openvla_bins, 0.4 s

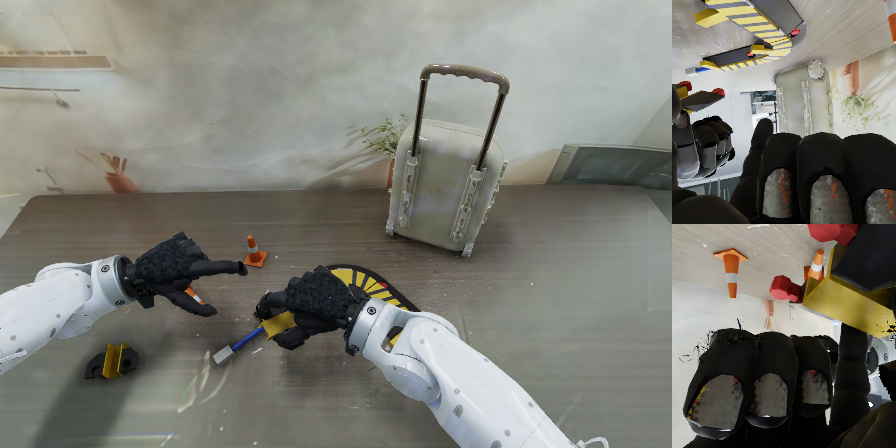R -101 164 627, -76 60 23, 51 78 -35, 24, tips 10 -144 198, 9 -171 189, 3 -134 103, 12 -132 88, 23 -131 82. L -196 111 681, 64 62 45, 61 -77 21, 63, tips -56 122 191, -48 197 187, -32 128 99, -19 132 92, -5 139 85. Camera 700, -2 -67 -74

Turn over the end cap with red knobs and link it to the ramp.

107 134 149 127 153 96 0 128 128 128 128 128 128 128 128 128 128 128 128 128 128 128 100 130 153 138 97 153 185 127 127 128 127 129 128 128 128 128 128 128 128 128 128 128
